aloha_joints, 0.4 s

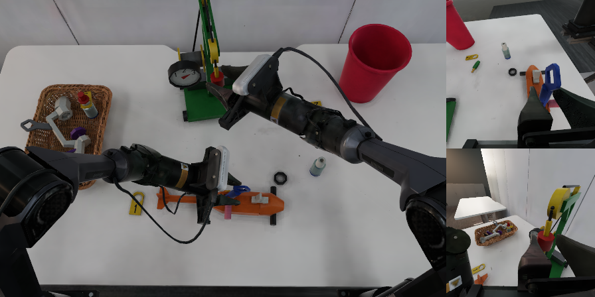R joints 25 100 -56 -46 -38 30, 407 -14 287, 60 78 -19, 79 -61 2, 41. L joints -35 115 -51 87 -42 -35, 237 -39 106, -5 -78 -62, -99 10 -4, 37. Camera -8 -24 853, 43 1 -90, -1 -100 -2
[-0.603, 2.015, -0.883, 1.521, -0.734, -0.618, 0.37, 0.428, 1.746, -0.969, -0.802, -0.664, 0.523, 0.41]

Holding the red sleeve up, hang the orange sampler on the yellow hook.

[-0.603, 2.016, -0.883, 1.521, -0.734, -0.618, 0.00, 0.430, 1.746, -0.968, -0.798, -0.662, 0.520, 0.00]
